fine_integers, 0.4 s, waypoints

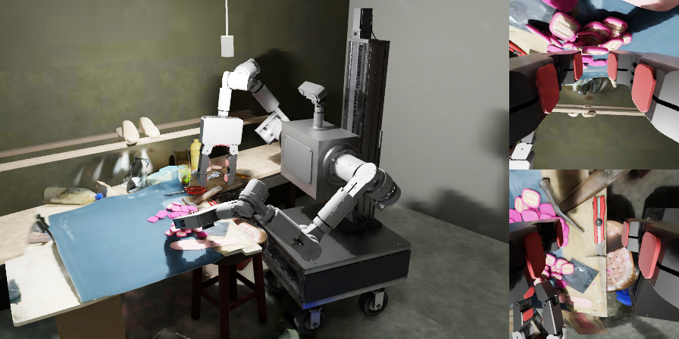R 453 -216 129, 14 1 -99, -99 -3 -14, 106. L 640 -24 67, 22 -87 -44, 97 24 0, 47. Base. Camera 1001 1546 855, -36 -87 -34, -92 38 0
45344,-21567,12908,-21737,21169,-1385,10578,64009,-2393,6735,13108,16757,-8199,4745,0,0,0

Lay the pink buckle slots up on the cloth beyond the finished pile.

45357,-21581,12912,-21728,21168,-1398,10560,71644,-2622,6343,13108,16747,-8213,4658,-4,-1,-5
